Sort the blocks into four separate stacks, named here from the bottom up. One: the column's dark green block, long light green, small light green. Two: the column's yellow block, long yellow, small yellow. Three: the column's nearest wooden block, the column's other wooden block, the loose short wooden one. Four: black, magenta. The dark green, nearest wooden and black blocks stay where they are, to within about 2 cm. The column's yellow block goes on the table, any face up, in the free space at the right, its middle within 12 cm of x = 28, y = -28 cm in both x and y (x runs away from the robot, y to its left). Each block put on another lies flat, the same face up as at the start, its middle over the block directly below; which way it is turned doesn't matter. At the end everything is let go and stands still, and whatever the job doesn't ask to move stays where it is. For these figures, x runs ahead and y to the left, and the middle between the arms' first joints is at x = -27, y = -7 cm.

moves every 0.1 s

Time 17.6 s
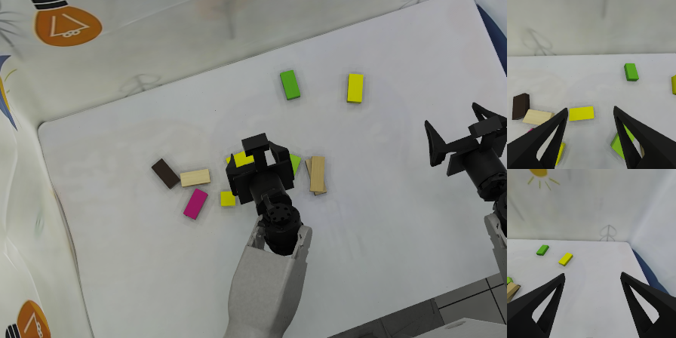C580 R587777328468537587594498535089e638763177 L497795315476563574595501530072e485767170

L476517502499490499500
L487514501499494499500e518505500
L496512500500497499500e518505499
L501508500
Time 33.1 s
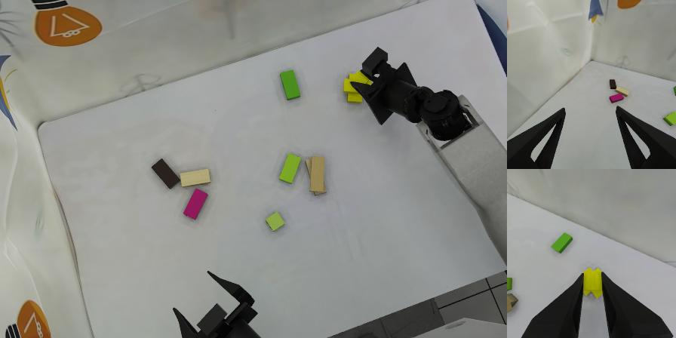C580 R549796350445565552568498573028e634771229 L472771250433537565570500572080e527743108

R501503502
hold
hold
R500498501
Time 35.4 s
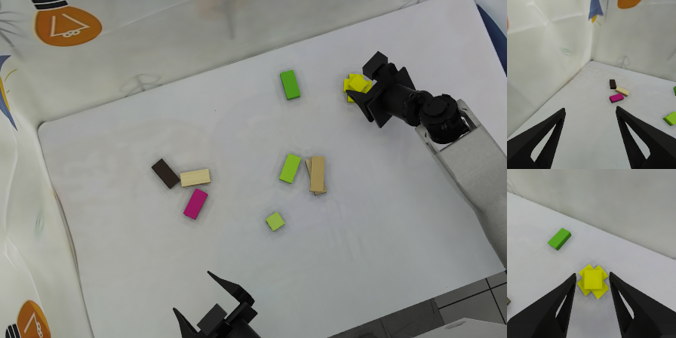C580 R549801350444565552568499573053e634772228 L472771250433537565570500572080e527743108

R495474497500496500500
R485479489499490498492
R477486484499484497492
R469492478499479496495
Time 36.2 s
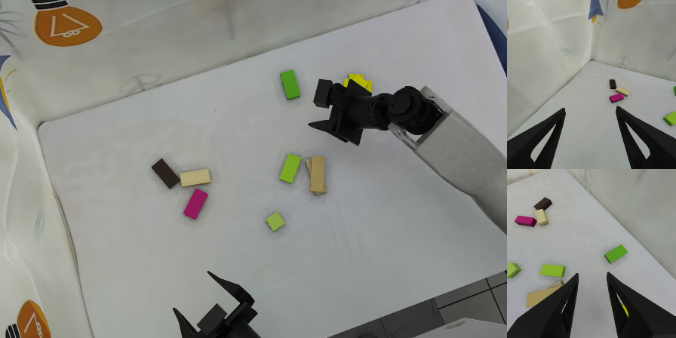C580 R525793330431571514522501598045e642765251 L472771250433537565570500572080e527743108

R465497479501476495500
R464497481502476495500
R463496482502476496500
R463497482503476496500
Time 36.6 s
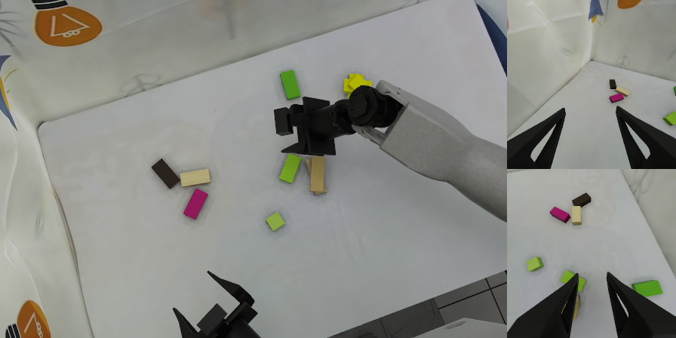C580 R511795318436576490486501599045e637760267 L472771250433537565570500572080e527743108

R462497481503476496500
R460497480503476496500
R456496477503475497500
R456497477504475497500
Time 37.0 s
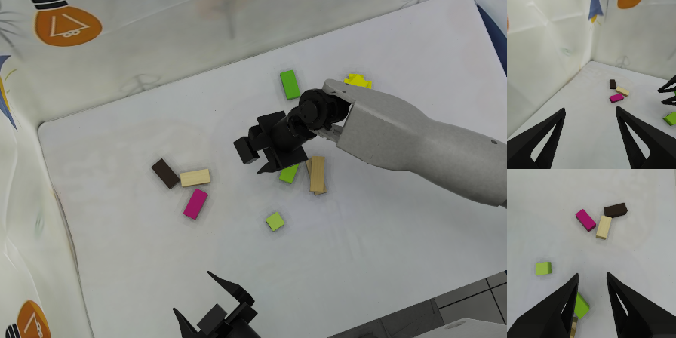C580 R497797308449581471452501588045e623754279 L472771250433537565570500572080e527743108

R457498477504476497500
R457499477504476498500
R456499475504475498500
R459501476504477498500
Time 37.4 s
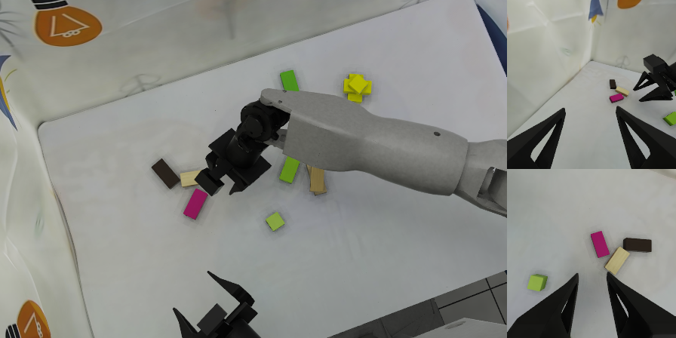C580 R482799297465584459425501566045e604748285 L472771250433537565570500572080e527743108

R460501477504479499500
R468503482503483499500
R475505486503487499500
R484504491502492500500
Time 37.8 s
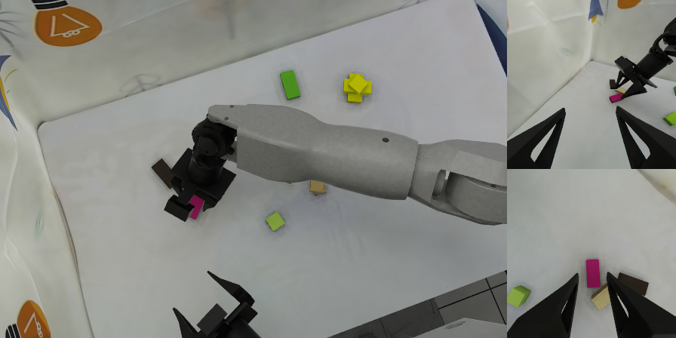C580 R469801289475586456412499547045e587744285 L472771250433537565570500572080e527743108

R491505494501495500500
R499505500
R501503502
hold
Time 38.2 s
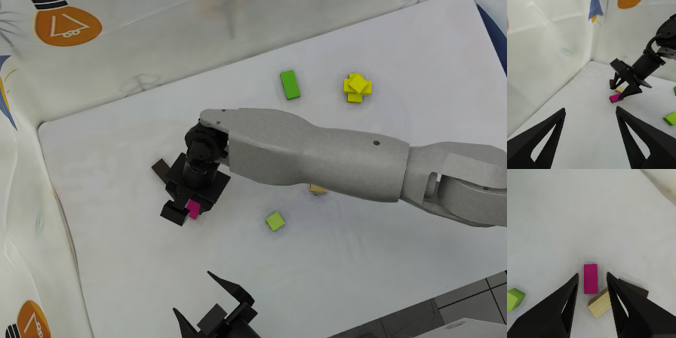C580 R468802288477586455411499545045e585743284 L472771250433537565570500572080e527743108

hold
R500506500
R500511499
R501512499500499500500
R500510499
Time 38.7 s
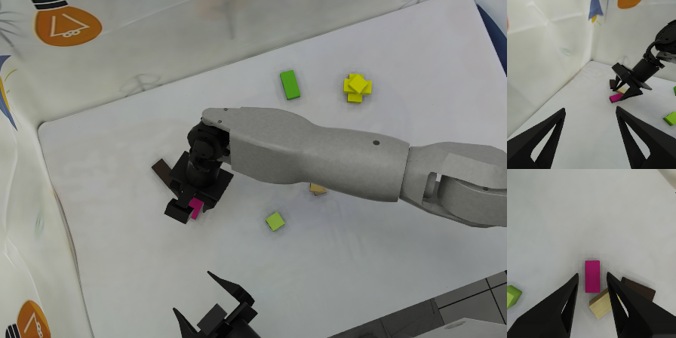C580 R469805289478587455410500544045e585743284 L472771250433537565570500572080e527743108

R499509498
R498508497
R499506497
R499506498
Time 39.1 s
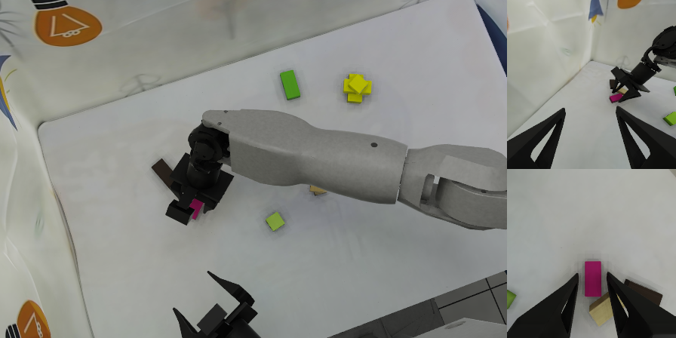C580 R470808289478587455410500544045e584744283 L472771250433537565570500572080e527743108

R499507499
R499506499
R499504498500500500460
R498502498500500500460e499497503
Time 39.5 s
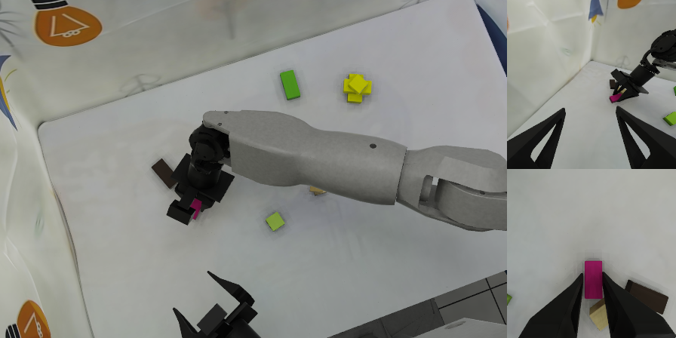C580 R470810289478587455410500544028e584744283 L472771250433537565570500572080e527743108

R498501499500500500471e499497503
R499501499500500500476
R500502500500501500476
R500501500500501500476
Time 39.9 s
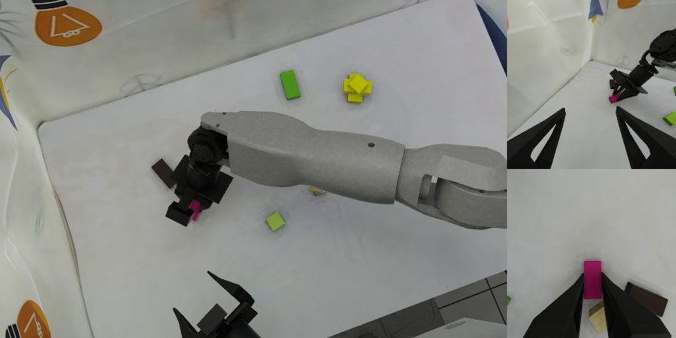C580 R469810289479587455410500543026e583743284 L472771250433537565570500572080e527743108

R501502500
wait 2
R500493500
R500486499
R499476500
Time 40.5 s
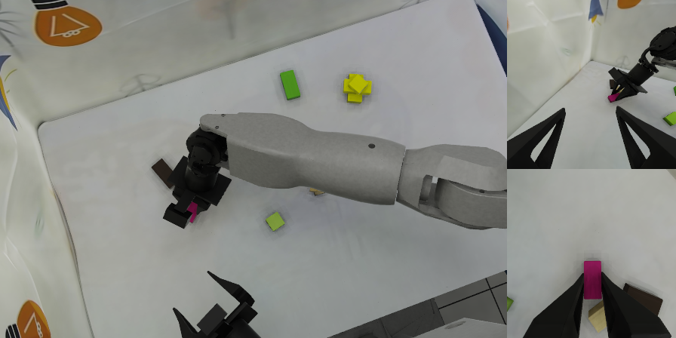C580 R468809288478587456410500544026e584743284 L472771250433537565570500572080e527743108

R498469502
R491475516500507500490
R481481526500513500490
R475492531500517500490
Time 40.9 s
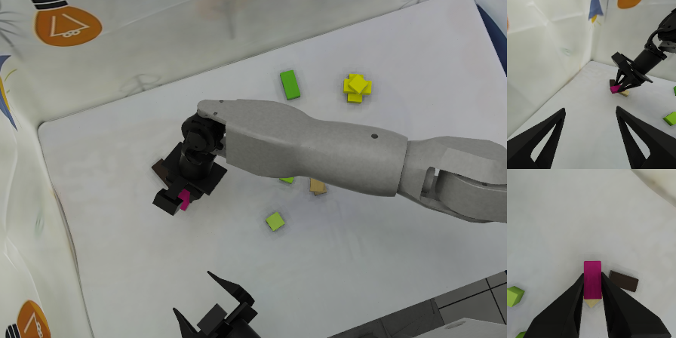C580 R465800295474587459416500555026e582741286 L472771250433537565570500572080e527743108

R473498532500519500490
R473500522499515500490
R477502515499512500490
R485503510499508501490
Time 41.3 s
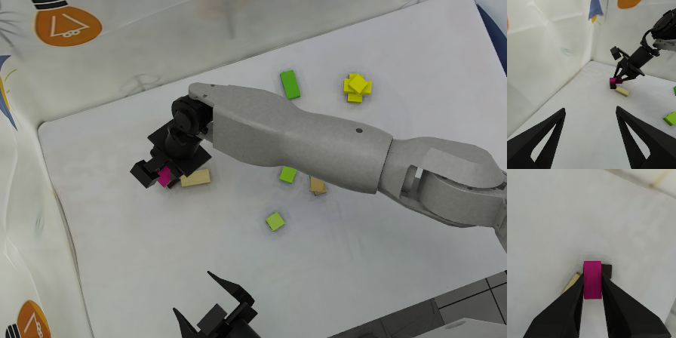C580 R457802304466588465429500570026e575739284 L472771250433537565570500572080e527743108

R492505504499504501490
R496503501
Re498496504
R499498499e500496504
